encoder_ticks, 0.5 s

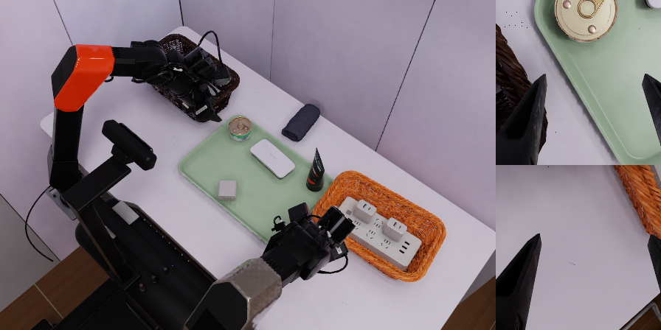R joints -3 78 -57 41 3 -65, 249 -338 133, 51 3 -86, 76 -49 43, 70. L joints -29 109 -92 39 0 -1, 373 123 138, 47 -26 -84, -50 -87 -1, 62. Camera -163 -492 1115, 40 37 -84, 68 -74 0
2009,2933,1398,2513,2084,1305,70,1722,3292,997,2491,2053,2042,62

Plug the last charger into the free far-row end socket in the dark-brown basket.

2010,2918,1387,2523,2030,1310,70,1634,3271,1135,2363,2061,2030,63
